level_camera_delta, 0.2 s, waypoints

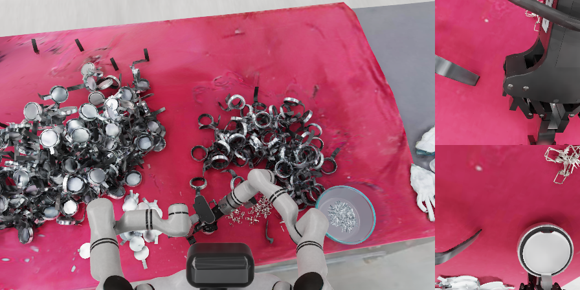R -50 1269 252, -64 68 -35, 48 0 -88, 11. L -89 1308 231, 3 100 2, 48 0 -88, 17. Camera 1340, 1 91 42, 100 -1 0

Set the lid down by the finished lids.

R503495502496498503489 L501500501500500500483
